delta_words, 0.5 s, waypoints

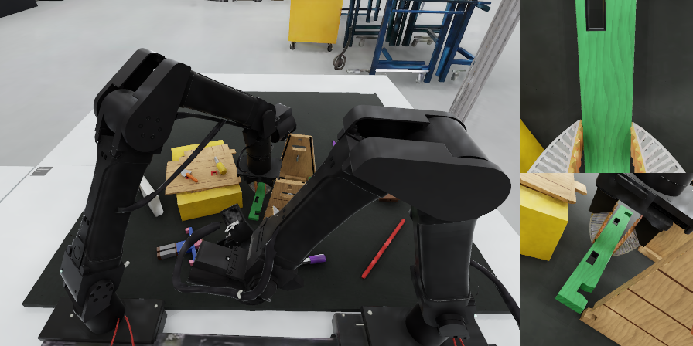R -8 473 395, 3 27 96, 87 -48 11, 89. L 3 517 542, 4 99 14, 98 -1 -20, 24. Camera 563, 0 65 76, 100 0 0

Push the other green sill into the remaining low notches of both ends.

R open 1 L right 7 down 15 away 4 tipleft 1 close 24
